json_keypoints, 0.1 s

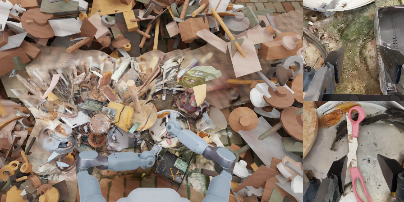R 617 -138 154, 42 -4 -91, -10 -99 -1, 45. L 396 -32 101, 31 -23 -92, -58 -81 1, 49. Camera 74 5 1551, 47 1 -88, 0 -100 0
{"right": {"points": [566.3, -133.3, 263.3, 620.0, -105.5, 154.7, 613.4, -170.2, 154.3]}, "left": {"points": [359.8, -4.8, 211.9, 376.4, -60.4, 101.4, 416.6, -4.5, 100.7]}}

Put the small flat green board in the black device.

{"right": {"points": [565.9, -133.0, 263.2, 619.8, -104.9, 154.6, 613.1, -170.3, 154.3]}, "left": {"points": [382.4, 23.7, 215.8, 399.8, -32.1, 105.4, 440.4, 24.3, 105.2]}}
